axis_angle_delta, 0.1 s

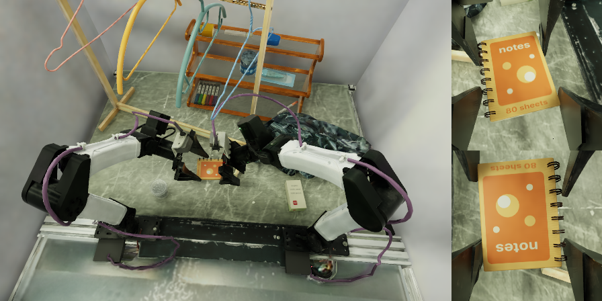R 194 10 108, -2 79 -61, 100 1 -3, 86. L 190 76 127, -16 -95 -26, -99 16 1, 85. Camera -181 -15 841, 52 2 -85, 6 -100 1

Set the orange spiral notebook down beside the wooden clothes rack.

right position: 0.0 0.8 1.2; rotation: 0.73 -0.34 0.60 3.3; gripper: 8.6
left position: 0.0 0.0 0.0; gripper: 6.4
